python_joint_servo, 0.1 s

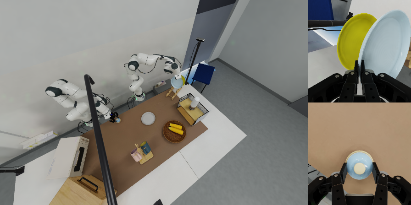R joints 19 -27 42 -166 33 163 -3, 257 -58 54, 27 23 -93, 60 -80 -2, 55. L joints 23 -12 27 -121 38 124 12, 257 910 292, -18 51 -84, 33 -78 -54, 6. Camera 972 78 1283, -46 28 -84, 54 84 -2
right.servo_j([0.328, -0.464, 0.741, -2.899, 0.577, 2.838, -0.059])
right.gripper.move(0.055)
left.servo_j([0.404, -0.204, 0.470, -2.110, 0.667, 2.156, 0.214])
left.gripper.move(0.006)

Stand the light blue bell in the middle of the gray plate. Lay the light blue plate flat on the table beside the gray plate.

right.servo_j([0.352, -0.507, 0.720, -2.903, 0.593, 2.797, -0.088])
right.gripper.move(0.015)
left.servo_j([0.398, -0.200, 0.472, -2.054, 0.638, 2.098, 0.281])
left.gripper.move(0.000)
